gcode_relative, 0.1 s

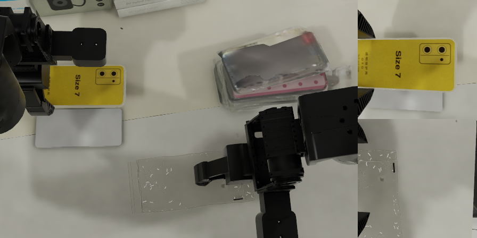R 264 -70 32, 0 18 -98, 4 98 18, 94. L 461 214 64, 0 0 -100, -99 14 0, 74. Camera 156 34 889, 25 -4 -97, -15 -99 0

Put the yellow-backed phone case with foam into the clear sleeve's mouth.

T2 G91 G1 X-1.1 Y1.4 Z1.0 A0.0 B0.0 C0.0 S59.8
